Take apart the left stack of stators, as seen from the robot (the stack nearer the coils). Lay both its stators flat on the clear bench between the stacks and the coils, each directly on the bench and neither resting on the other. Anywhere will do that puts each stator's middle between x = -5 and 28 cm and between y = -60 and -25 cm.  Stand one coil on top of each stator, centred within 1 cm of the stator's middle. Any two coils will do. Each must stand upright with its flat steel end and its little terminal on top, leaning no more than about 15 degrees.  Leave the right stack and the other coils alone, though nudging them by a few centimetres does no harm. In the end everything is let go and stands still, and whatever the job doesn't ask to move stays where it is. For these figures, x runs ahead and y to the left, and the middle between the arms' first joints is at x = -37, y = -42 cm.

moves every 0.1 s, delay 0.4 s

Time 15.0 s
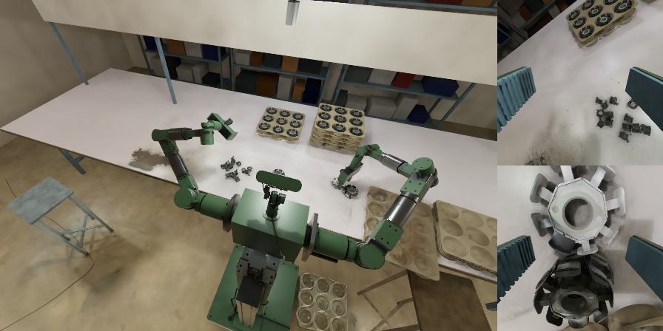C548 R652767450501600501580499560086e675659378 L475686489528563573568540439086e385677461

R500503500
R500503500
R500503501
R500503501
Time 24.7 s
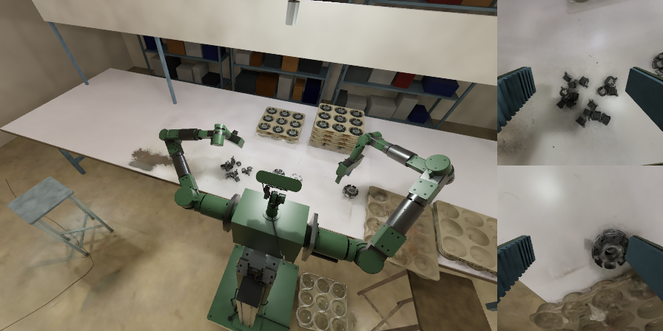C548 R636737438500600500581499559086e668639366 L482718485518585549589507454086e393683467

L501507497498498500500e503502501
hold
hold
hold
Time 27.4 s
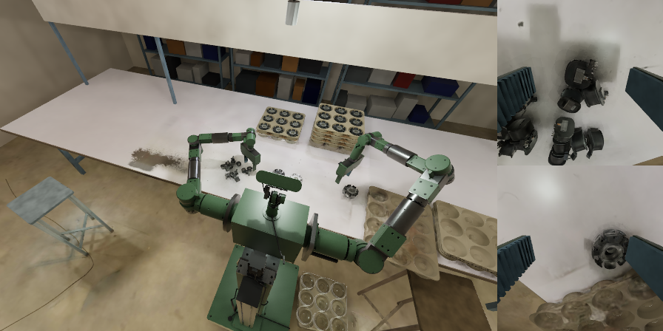C548 R636737438500600500581499559086e668639366 L504763486500600501560501420086e422702477

L500506501
L500506501
L500505500
L500504500
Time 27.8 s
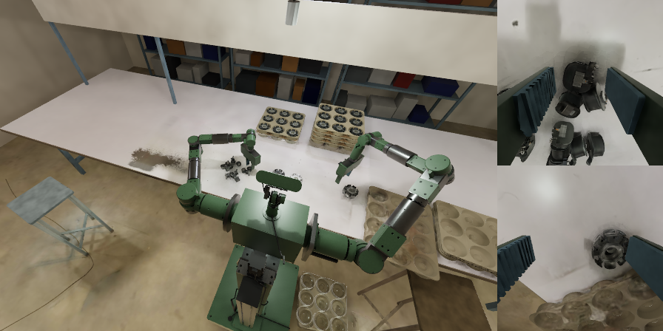C548 R636737438500600500581499559086e668639366 L504766486501600501560500420047e422704477

L500504500
L500504500
L500504500
L500504500
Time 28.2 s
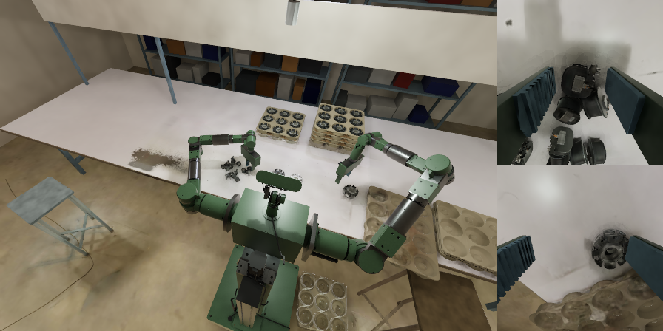C548 R636737438500600500581499559086e668639366 L505768486501600501560500420047e422705477

L500503500
L500504500
L500504500
L500504500
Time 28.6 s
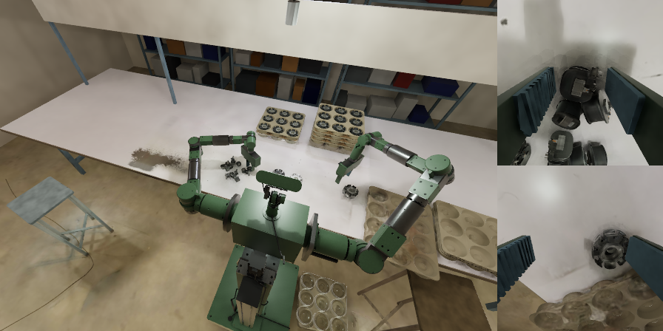C548 R636737438500600500581499559086e668639366 L505770486501600501560500420047e422706477

L500503500
L500503500
L500504500
L500503500
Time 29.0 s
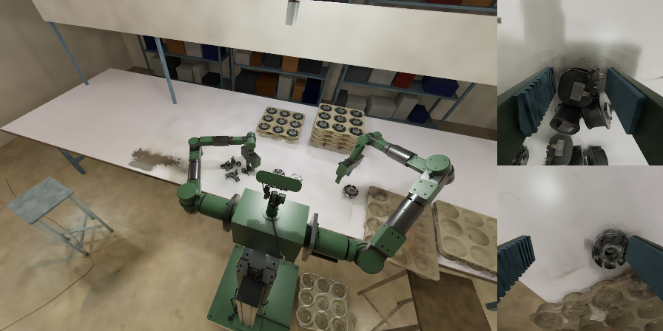C548 R636737438500600500581499559086e668639366 L505771486501600501560500420047e422706477

hold
hold
hold
hold
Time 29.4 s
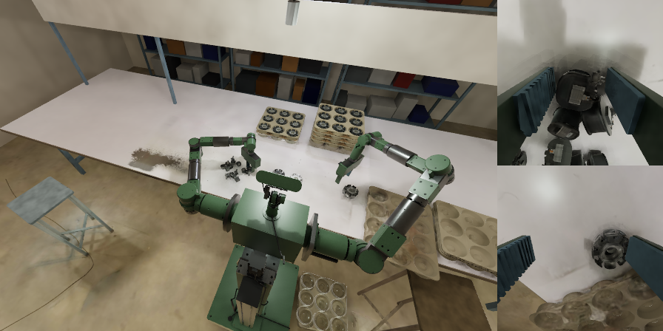C548 R636737438500600500581499559086e668639366 L505773486501600501560500420047e423707477

L500500500500500500460
L500500500500500500460
L500500500500500500468
L500500500500500500468
L500500500500500500468
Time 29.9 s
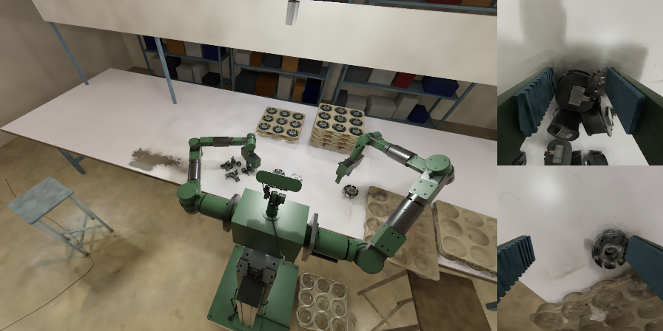C548 R636737438500600500581499559086e668639366 L505773486501600501560500420033e423707477

L500494500
L500488500
L500486500
L500485501
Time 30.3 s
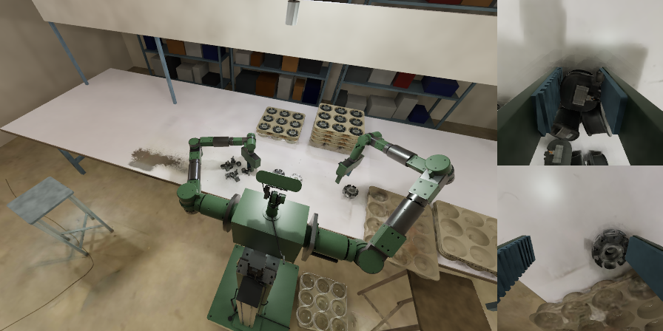C548 R636737438500600500581499559086e668639366 L505773486501600501560500420033e422707477

L500485501
L500485500
L500485500
L500487500
L500494500
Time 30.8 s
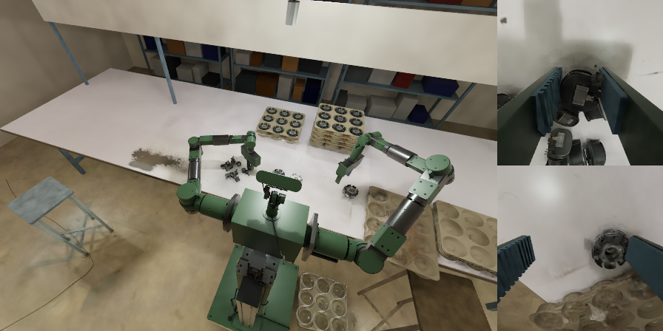C548 R636737438500600500581499559086e668639366 L505767486501600500560500420033e423704477

hold
hold
hold
L506500499499498500490e506498501
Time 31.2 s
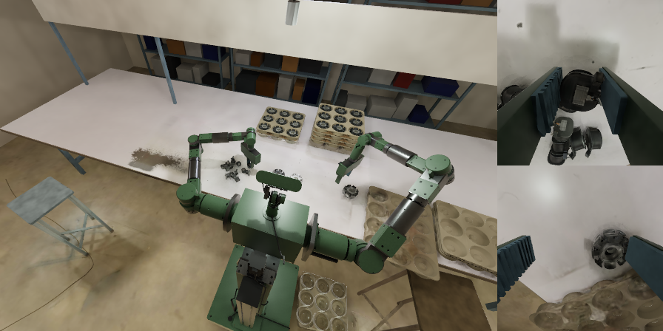C548 R636737438500600500581499559086e668639366 L505763486501600500560500420033e423702477

L521500497498494501490e521494502
L539501495497490502490e541489502
L556502490497486502490e558485500
L569501486497482502490e571481494
L578500482498480502490e580479486
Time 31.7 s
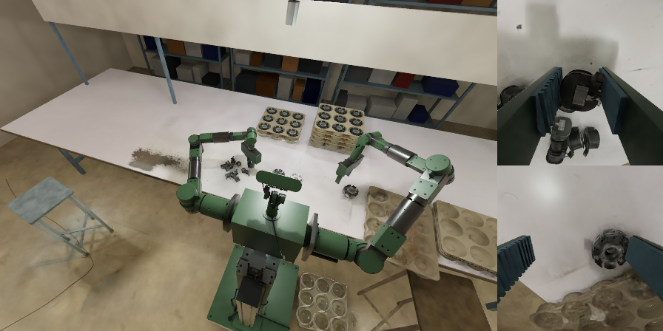C548 R636737438500600500581499559086e668639366 L508763485500600499563499422033e429700477

L581500478500478503490e584478478
L581499475502477502490e584479469
L578497474503478501490e577482463
L570496474504480500490e568486460
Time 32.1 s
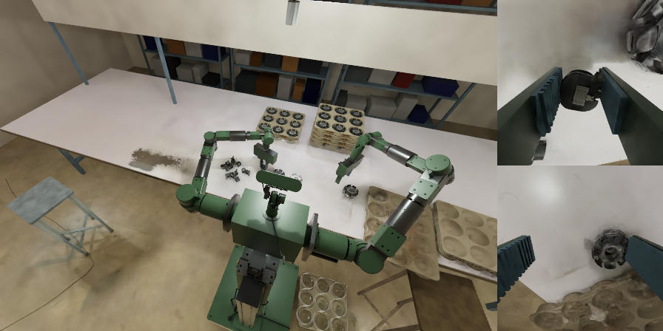C548 R636737438500600500581499559086e668639366 L535763480498600494582498442033e455693474

L559496476505483498490e554489462
L544497480504487498490e538492469
L526498488502493499490e523496480
L510499495e509499492
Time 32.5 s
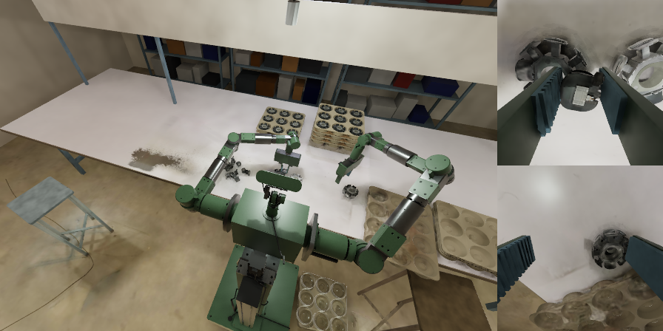C548 R636737438500600500581499559086e668639366 L567762470498600497596501473033e485686462

L502499499
hold
hold
hold
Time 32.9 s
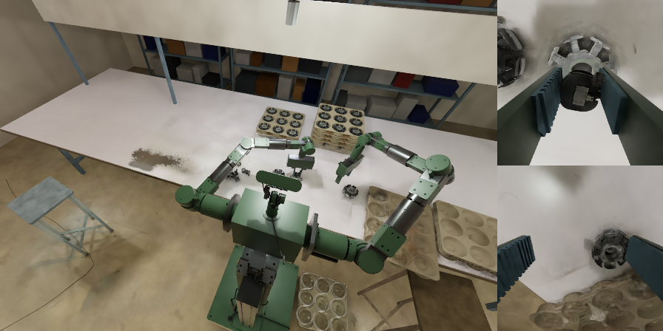C548 R636737438500600500581499559086e668639366 L580762464500600500599500485033e498684453

hold
L500503500
L500505500
L500504501
L500504501
L500504500
L500504500
L500503500
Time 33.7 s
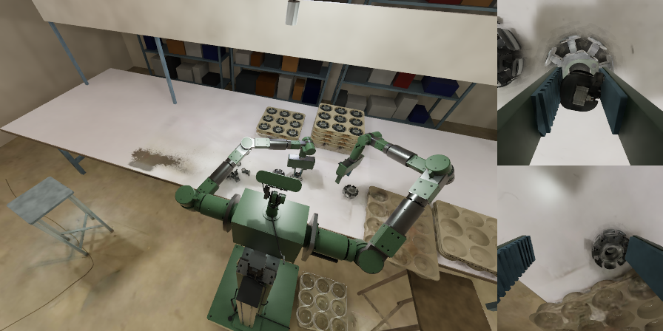C548 R636737438500600500581499559086e668639366 L580762465500600501599500485033e498684452

L500503500
L500503501
L500503501
L500503500
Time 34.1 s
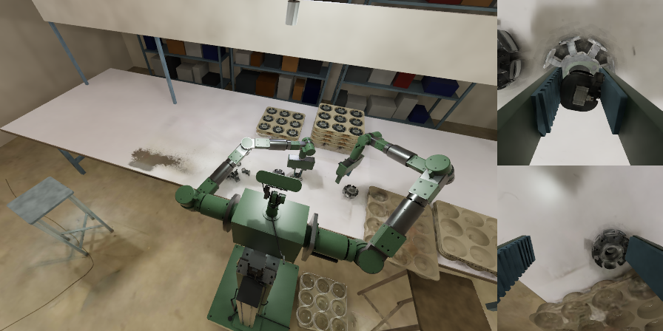C548 R636737438500600500581499559086e668639366 L580763465500600501599500485033e498685452

L500504500
L500504501
L500504500
L500503500
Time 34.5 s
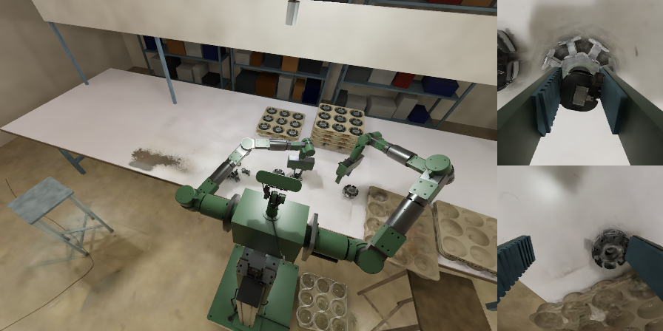C548 R636737438500600500581499559086e668639366 L580765465500600501599500485033e498685452

hold
hold
hold
hold
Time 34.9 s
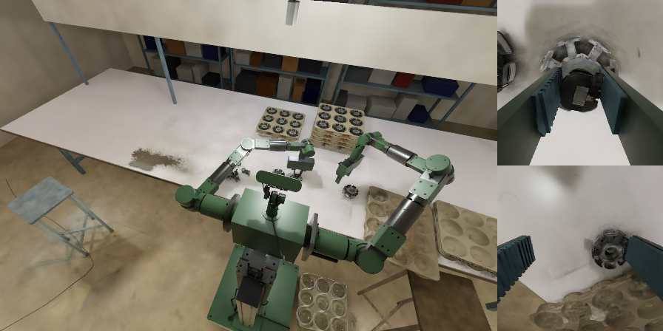C548 R636737438500600500581499559086e668639366 L580766465500600501599500485033e498686453

L500500500500500500518
L500499500500500500518
L500493500500500500515
L500488500
L500486500
L500485500
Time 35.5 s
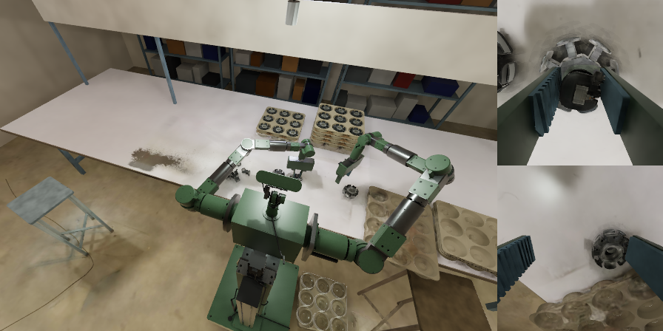C548 R636737438500600500581499559086e668639366 L580766465500600501599500485050e498686453

L500485500
L500485500
L500488500
L500494500
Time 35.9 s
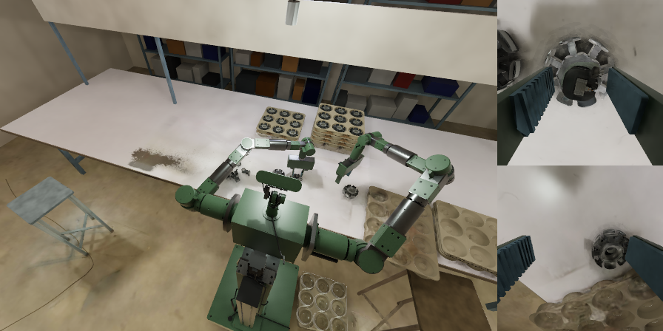C548 R636737438500600500581499559086e668639366 L580762465500600500599500485050e498684452

hold
hold
hold
L496502501500499501500e498501502
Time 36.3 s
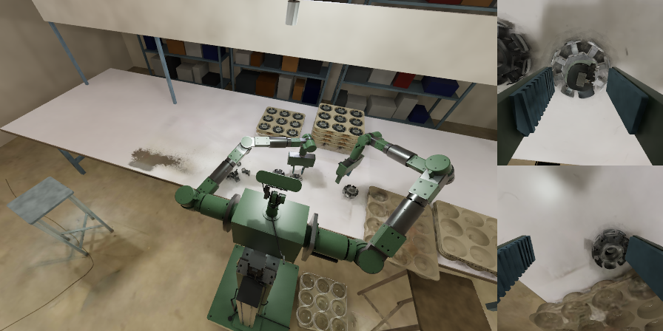C548 R636737438500600500581499559086e668639366 L580757466500600500599500486050e498682452

L485505505501498503500e492502508
L471508510502496505500e483505516
L457510515502494507500e474508522
L446512519503493508500e467512527
L438512521506491509500e460515529
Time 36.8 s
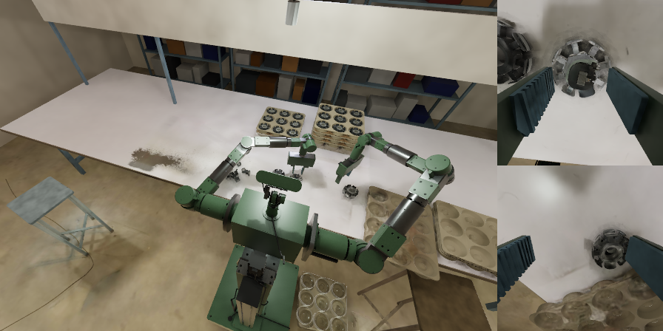C548 R636737438500600500581499559086e668639366 L577757466499600501599502486050e495682454

L432510523508490509500e454518529
L428508525510490507500e447520529
L426506526512490505500e442522527
L427503524513489503500e440524522
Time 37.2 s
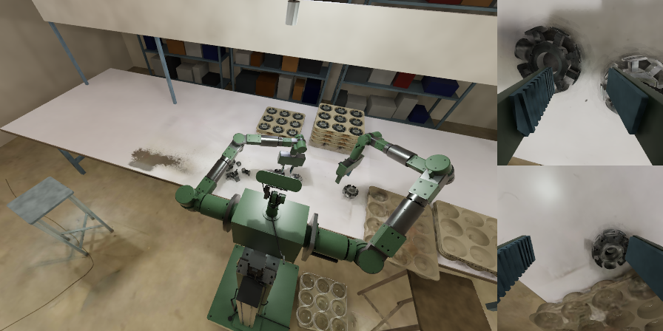C548 R636737438500600500581499559086e668639366 L556762473486599507599514498050e482686463

L430500523515488501500e439524517
L433497521516488499500e440523512
L437495517516488497500e442522508
L443493514516489495500e446520504
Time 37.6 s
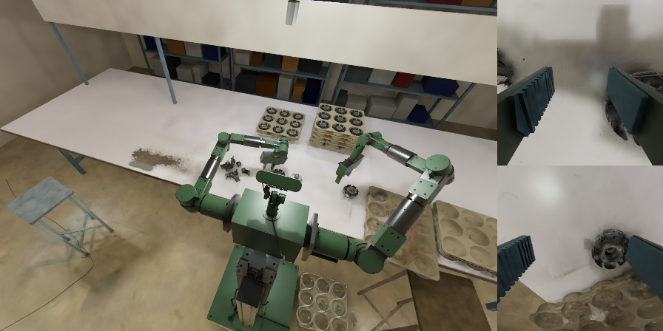C548 R636737438500600500581499559086e668639366 L525764483477595520596520517050e460695474

L451492511514490495500e453518500
L460492507511492495500e463514498
L471494504509494496500e472510498
L483496503505496498500e485506498
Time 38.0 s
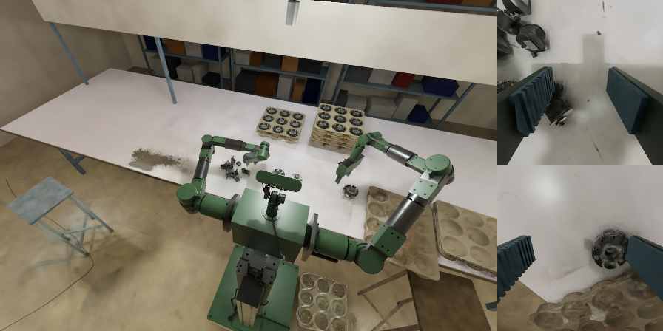C548 R636737438500600500581499559086e668639366 L499762491475589538592510537050e438703478

L493499501e494502499
hold
hold
hold
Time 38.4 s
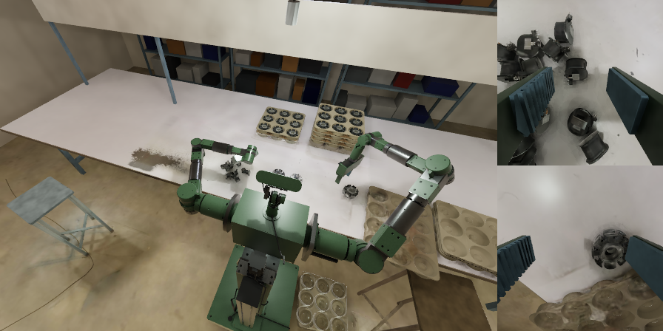C548 R636737438500600500581499559086e668639366 L487759492476585547589499546050e425708477

hold
L499505502500500500493
L498509503500501500493
L497511503
L498509503e494495500
L498509503e495493500
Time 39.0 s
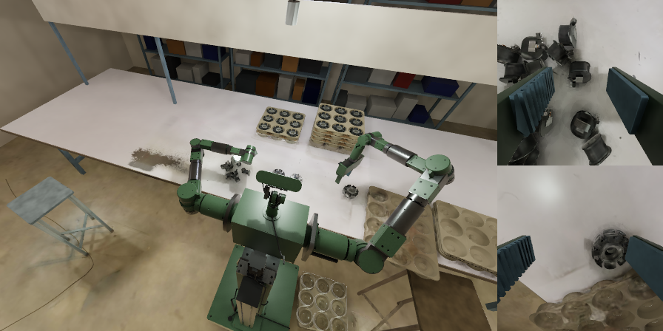C548 R636737438500600500581499559086e668639366 L486759493476585547588499547045e424709477

L498507503501501500500
L499507502
L499507502
L499505502
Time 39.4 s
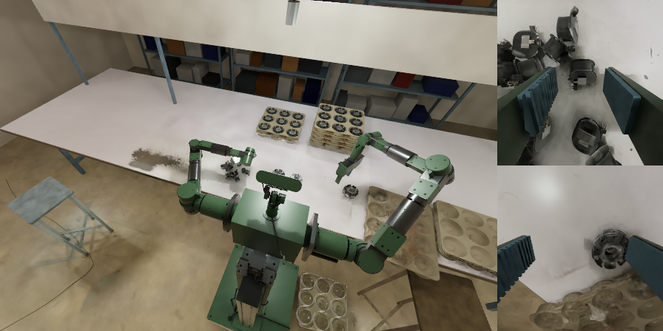C548 R636737438500600500581499559086e668639366 L485764494476585547589500546043e422710477

L499505501
L499504501
L499504501
L500504501
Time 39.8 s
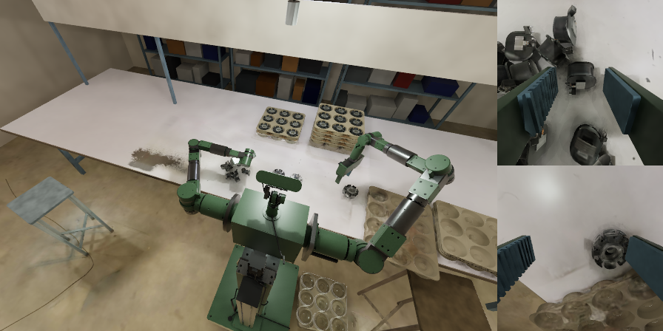C548 R636737438500600500581499559086e668639366 L485766495476584549589499545043e421709477

L500504501
L499504501
L499504501
L500503501
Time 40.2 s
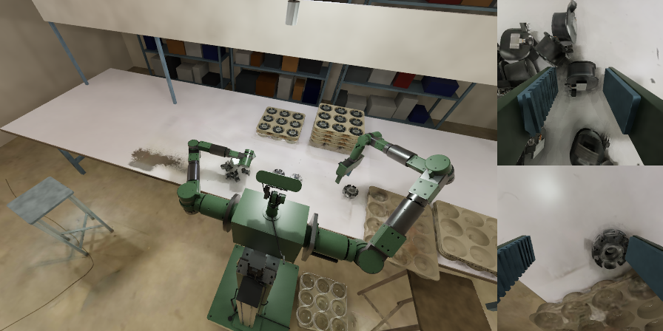C548 R636737438500600500581499559086e668639366 L484768495477584549589499545043e421710477

L500503501
L499504501
L499504501
L500504501
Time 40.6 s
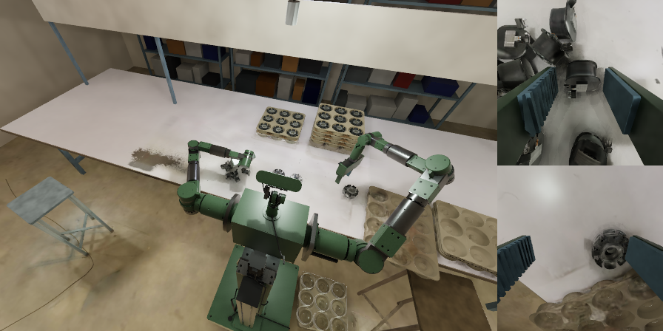C548 R636737438500600500581499559086e668639366 L484769496477584549589499545043e420711477

L500503501
L500503501
L500502500
hold
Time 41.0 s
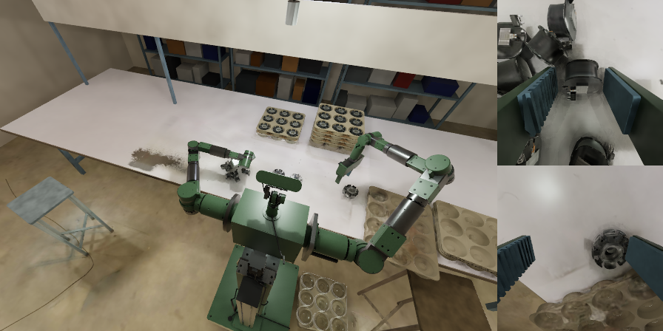C548 R636737438500600500581499559086e668639366 L484771496477584549589499545043e420712477

hold
hold
L500500500500501500460
L500500500500501500460
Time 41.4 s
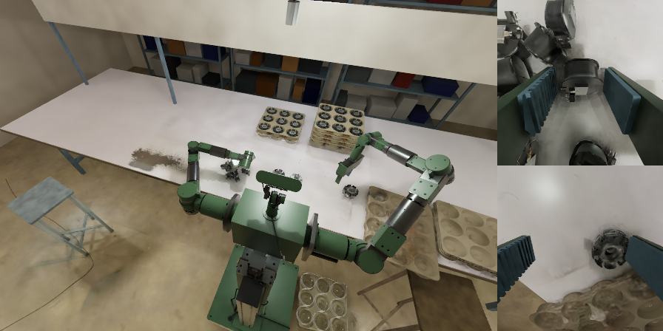C548 R636737438500600500581499559086e668639366 L484771496477584549589499545043e420712476

L500500500500500500469
L500500500500500500469
L500500500500500500469
L500494500
L500488500
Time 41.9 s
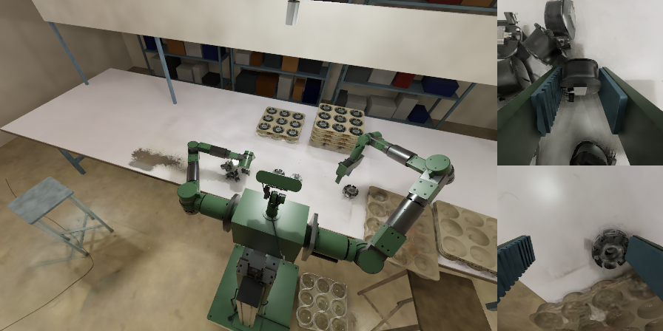C548 R636737438500600500581499559086e668639366 L484771497477584549589499545032e420712476

L500487500
L500489500493500497490
L500492499486500493490
L500493500484499491490
L500494499484499492490
L501493499484499492490
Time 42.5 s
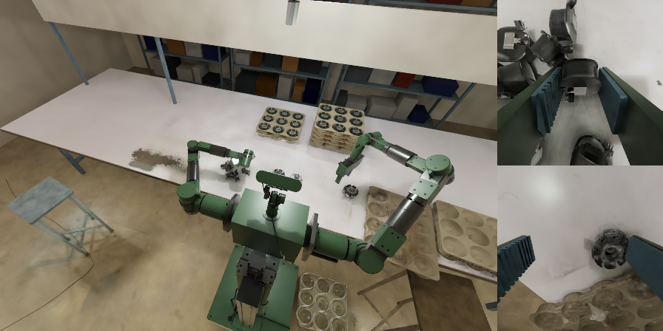C548 R636737438500600500581499559086e668639366 L484768495478587544590500544032e418711476

L501493499483500491490
L500493499483500491490
L500493499483499492490
L501493499483499492490
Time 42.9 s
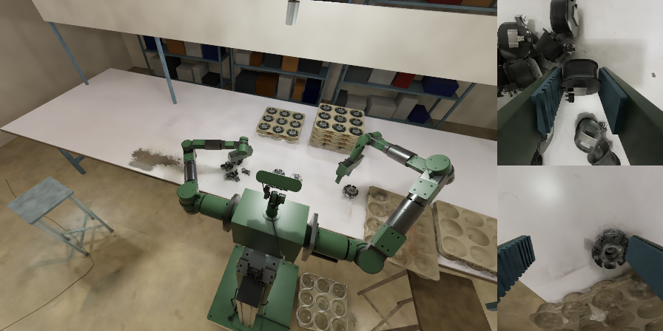C548 R636737438500600500581499559086e668639366 L484766495489597522589500545032e411709475

L501493499484500491490
L500496499491500495490
hold
hold
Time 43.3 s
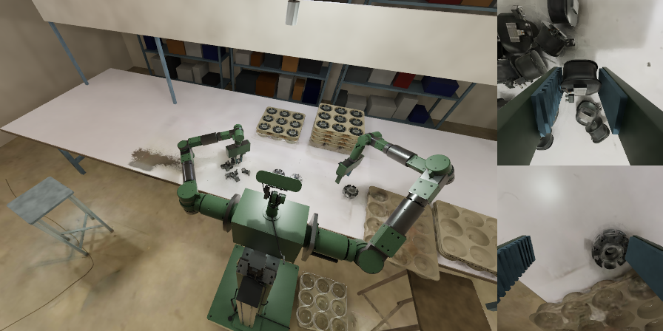C548 R636737438500600500581499559086e668639366 L484762495501600497589500545032e407709474

hold
hold
L516502496497498497490e508500502
L556507483490495491490e527499507
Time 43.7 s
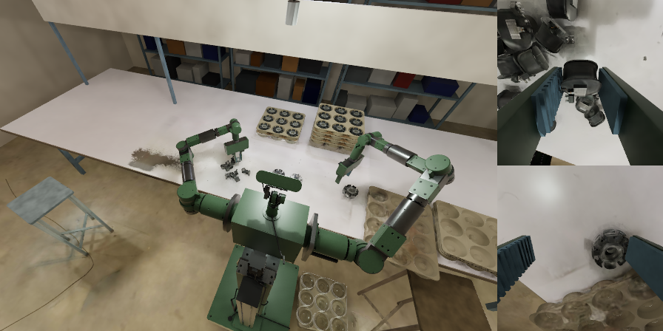C548 R636737438500600500581499559086e668639366 L484761495506599490589499545033e408710474

L601508468481490484490e550499511
L628503458476485481490e565499511
L630497457475482483490e568498507
L610493464478483487490e560498502
L571493478486488492490e539499499
L528497491494496497490e516500499
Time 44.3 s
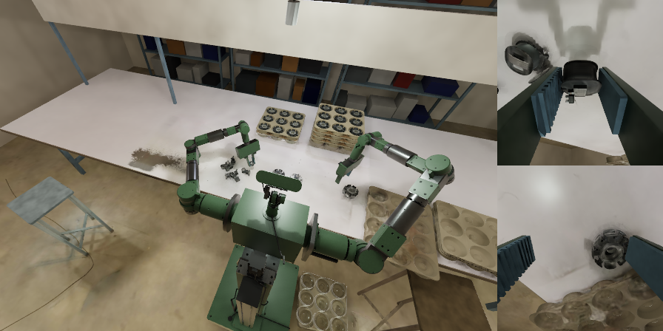C548 R636737438500600500581499559086e668639366 L521763484529590469581494559033e422710477

L505499498
hold
hold
hold
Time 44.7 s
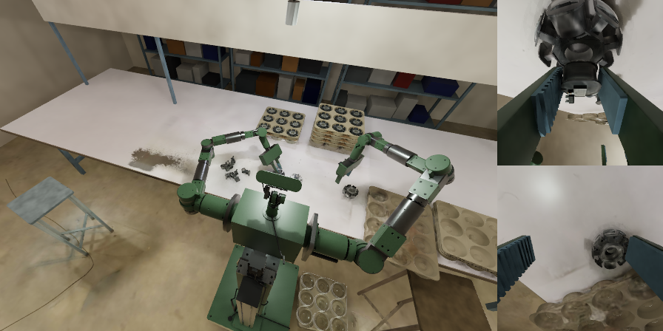C548 R636737438500600500581499559086e668639366 L553761473547577456569500573033e440710478

L499502500
L499504500
L499504500
L499504500
L499504500
L499504500
L499503500
L500503499
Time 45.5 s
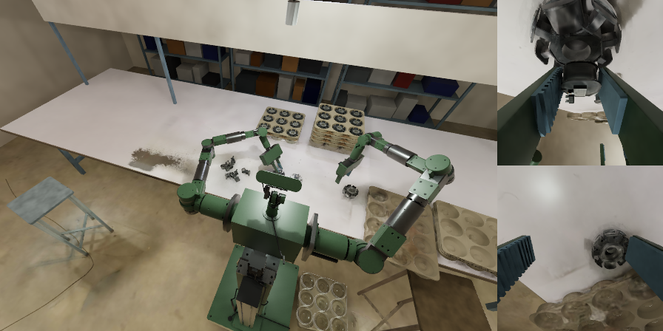C548 R636737438500600500581499559086e668639366 L552762474547577456569500573033e441710478

L500504499
L499504500
L499503500
L499503500
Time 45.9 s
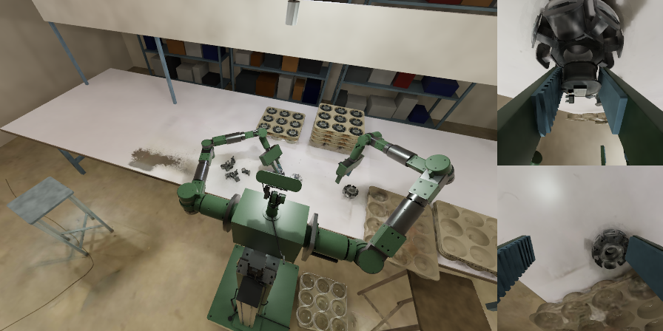C548 R636737438500600500581499559086e668639366 L552763473547577456569500573033e440710478

L499503500
hold
hold
hold
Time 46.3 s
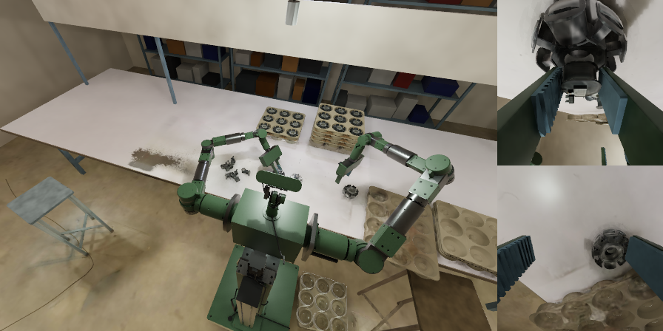C548 R636737438500600500581499559086e668639366 L552765473547577456569500573033e440711478

hold
L500500500500499500539
L500499500500499500539
L500493500500500500531
L500488500500500500511
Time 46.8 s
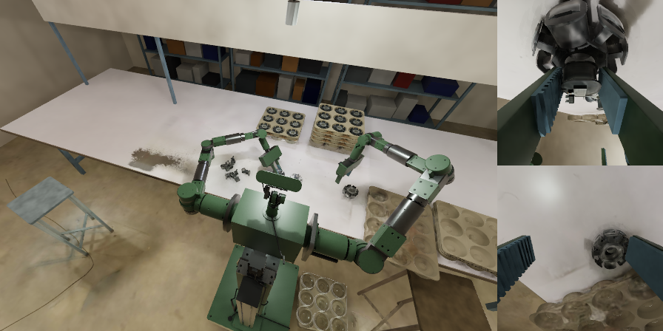C548 R636737438500600500581499559086e668639366 L552765473547577456569500573033e440711478

L500486500
L500489501
L500489500
L500487500
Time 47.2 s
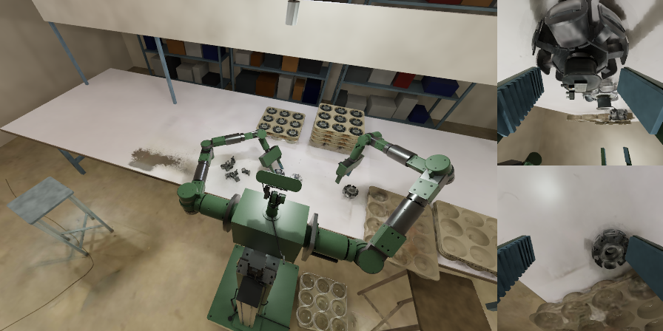C548 R636737438500600500581499559086e668639366 L552764473547577456568500573070e439711478

L500486500
L500486500
L500485500
L500487500
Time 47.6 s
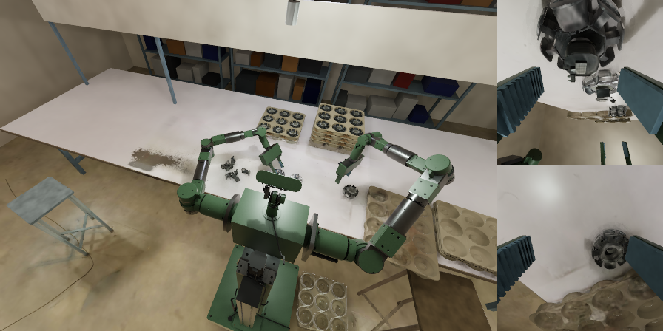C548 R636737438500600500581499559086e668639366 L552759473547577456568500573070e439708478

L500493500
L500498500
hold
hold
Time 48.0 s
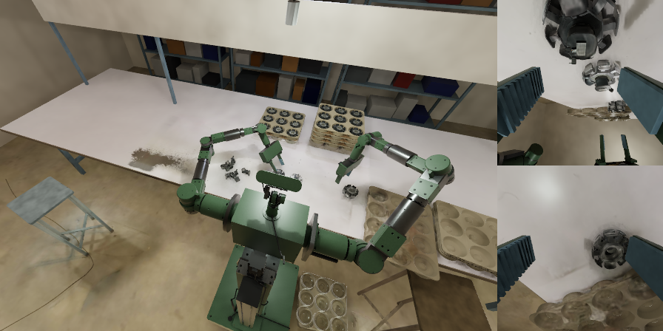C548 R636737438500600500581500559086e668639366 L551753473547577456568500573070e439705478

hold
hold
hold
hold
